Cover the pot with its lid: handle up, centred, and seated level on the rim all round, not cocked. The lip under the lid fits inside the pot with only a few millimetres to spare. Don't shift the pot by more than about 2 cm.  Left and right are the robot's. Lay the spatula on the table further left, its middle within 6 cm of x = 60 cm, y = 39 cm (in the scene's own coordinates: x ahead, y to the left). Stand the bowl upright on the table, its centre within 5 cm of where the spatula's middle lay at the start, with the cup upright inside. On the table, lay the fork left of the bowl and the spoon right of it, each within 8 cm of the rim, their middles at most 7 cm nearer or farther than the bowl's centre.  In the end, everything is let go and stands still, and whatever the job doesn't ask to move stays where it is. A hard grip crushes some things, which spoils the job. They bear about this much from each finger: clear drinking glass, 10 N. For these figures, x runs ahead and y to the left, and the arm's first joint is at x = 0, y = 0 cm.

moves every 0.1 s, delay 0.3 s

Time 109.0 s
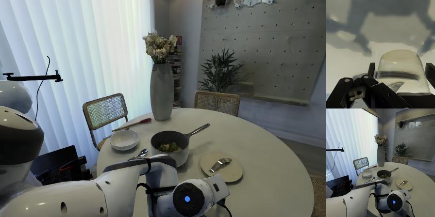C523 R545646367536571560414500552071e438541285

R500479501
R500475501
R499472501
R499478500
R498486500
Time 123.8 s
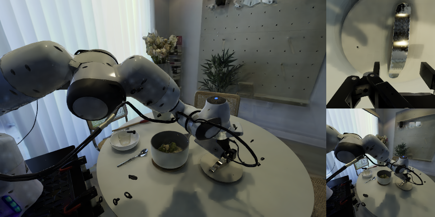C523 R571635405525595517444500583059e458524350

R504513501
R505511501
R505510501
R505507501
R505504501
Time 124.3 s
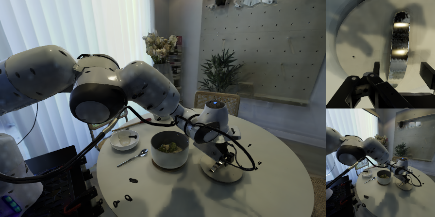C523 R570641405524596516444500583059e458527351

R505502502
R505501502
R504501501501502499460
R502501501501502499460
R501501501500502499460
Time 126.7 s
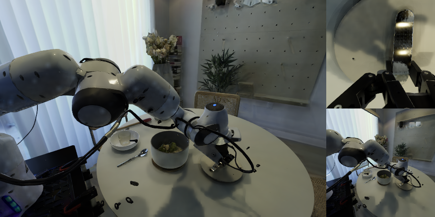C523 R572642406526595517446500584026e458529352

R488482498500499503490
R487489498500499504490
R488491497500499504490
R489490498500499503490
R491490499
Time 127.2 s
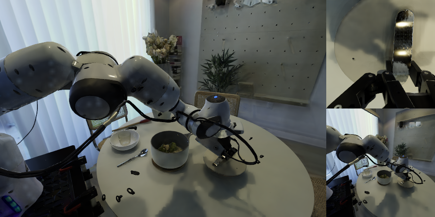C523 R574634406528594517447501584026e458524351

R493492499
R495495500
R497499500
hold
R501503500
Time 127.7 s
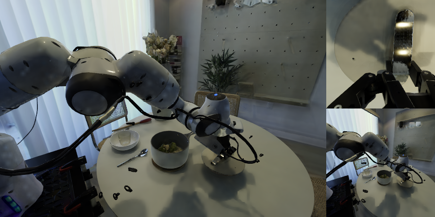C523 R571632405526595517446500584026e457521350

R503502500
R504501501
R504501501
R504501501
R504501501
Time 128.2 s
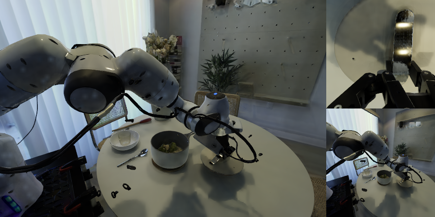C523 R570631405525595516446500584026e457520350

R504501501
R504501501
R504501501
R503501501
R503502501
R502502501
R501502502
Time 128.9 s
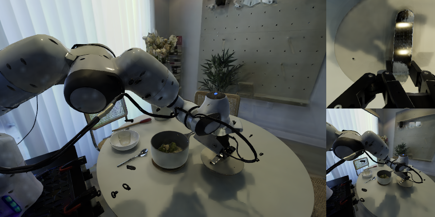C523 R570631405525595516446500584026e457520350

R501501502
R501500502
R501499502
hold
hold
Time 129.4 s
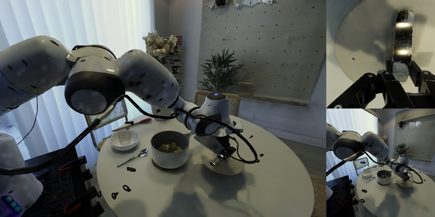C523 R571632405525595517446500584026e457520350

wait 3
R499486499
R499472499
R499449499
R497429498
R488427496
R478433494498499504490
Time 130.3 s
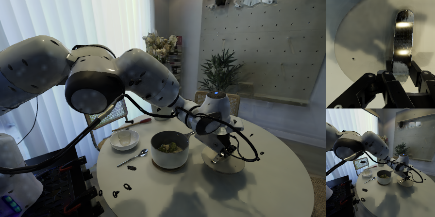C523 R572629406527595517446500584026e457519350

R461453496497499504490
R447470498497499504490
R426486503497500504490
R412494507498501504490
R401496509498502503490
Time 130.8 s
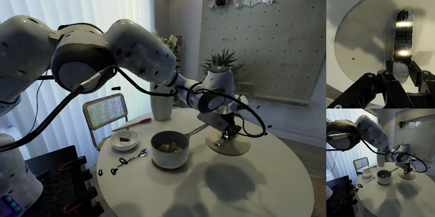C523 R574607409529594519446500584026e454507349

R395495507498503502490
R393493505497503501490
R393491504496503500490
R401490500496503500490
R409489497496503499490
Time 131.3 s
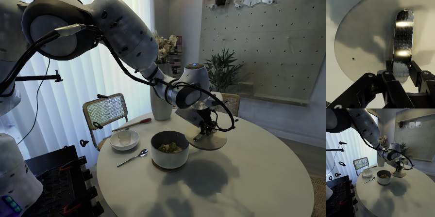C523 R547605418525595520444497583026e444489350

R426492493496503498490
R439496491496503498490
R457505489497503498490
R470513489498503498490
R482510489499502498490
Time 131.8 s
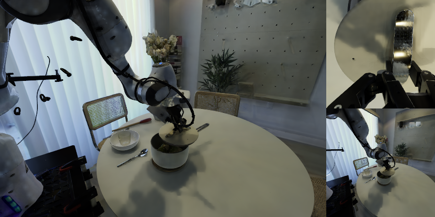C523 R516606424523595519444497583026e431476353

R489504490
R493499492
R495497493
R495497494
R494497494
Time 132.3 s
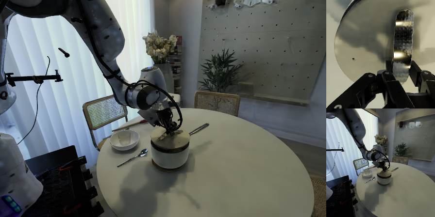C523 R508610423524595518445498583026e428473356

R494497494
R495496495
R497495497
R498495498
R499497499
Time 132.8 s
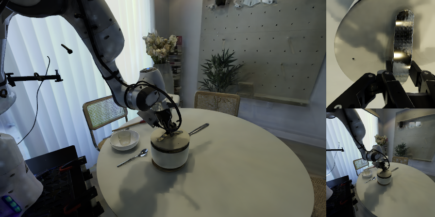C523 R507610422525595518445499584026e427473356

hold
hold
R501502500
R501502501
R501502501
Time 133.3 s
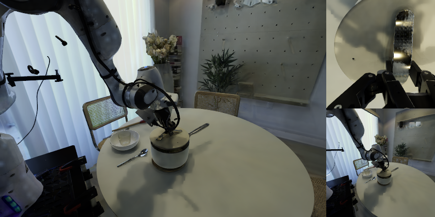C523 R506608421526595517446500584026e426472356

R502505501
R502508502
R502508502
R502510503
R503512504
R504513504
R504513505
R505513506
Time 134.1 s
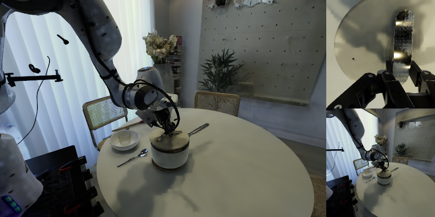C523 R506609420526595516446500584026e426472356

R506513506
R507512507
R509511508
R510510508
R511511508
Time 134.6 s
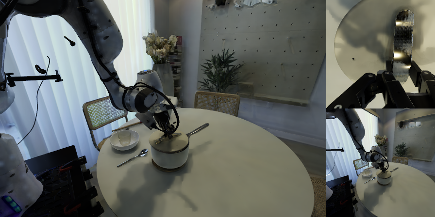C523 R505612420525595516446500584026e427473357

R510512507
R508514507
R507515506
R506516505
R505517505
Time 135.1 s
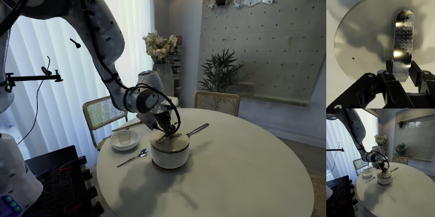C523 R506613421526595516446500584027e428474358

R505518504
R505518503
R504518503
R505516503
R505514503
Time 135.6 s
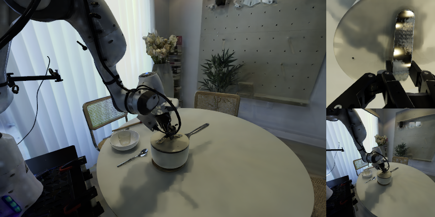C523 R507614422526595517446500584027e429475359

R504513503
R504513503
R504513503
R500500500500500500490
R500500500
hold
